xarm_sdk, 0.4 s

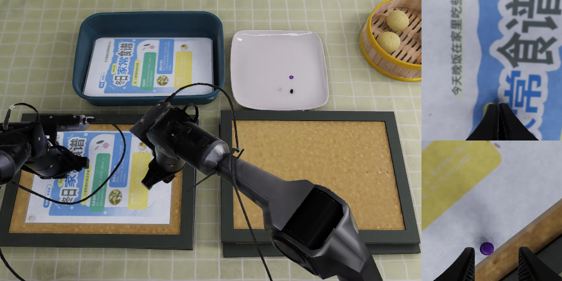R 304 85 60, 8 11 -99, 78 -63 0, 28. L 296 316 42, 11 2 -99, 4 -100 -2, 0. Camera 3 -7 866, 41 1 -91, 2 -100 0
right.set_servo_cartesian([303.6, 84.9, 60.2, -179.9, -7.8, 51.0])
right.set_gripper_position(244)
left.set_servo_cartesian([296.4, 316.1, 42.4, -178.9, -6.1, 2.2])
left.set_gripper_position(0)

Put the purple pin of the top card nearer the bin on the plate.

right.set_servo_cartesian([297.8, 86.8, 54.0, -179.5, -7.6, 51.1])
right.set_gripper_position(248)
left.set_servo_cartesian([294.4, 312.4, 36.6, -179.5, -5.1, 2.5])
